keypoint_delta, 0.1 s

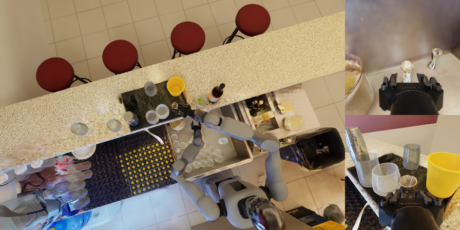R 16 1261 283, -76 50 41, 48 0 88, 31. L 234 1828 266, 3 65 76, 100 1 -5, 54. Camera 1949, 0 98 18, 100 0 0

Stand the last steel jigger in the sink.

R500498500514501527485501472 L502490495505498500496499501
